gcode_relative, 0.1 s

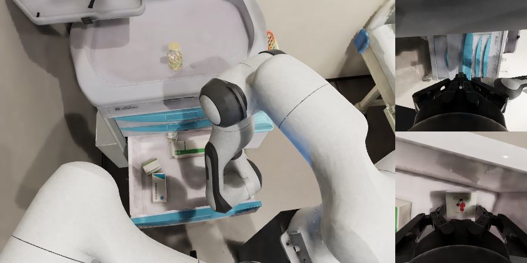R 272 -91 -367, -1 0 -100, -98 -22 1, 85. L 15 60 -301, 98 0 -19, 19 0 98, 1. Camera -70 58 769, 46 -6 -88, -13 -99 0

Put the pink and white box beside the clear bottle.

T1 G91 G1 X0.3 Y-0.1 Z-0.1 A0.0 B0.0 C0.0 S85.0
T2 G91 G1 X0.0 Y0.0 Z0.0 A0.0 B0.0 C0.0 S0.0
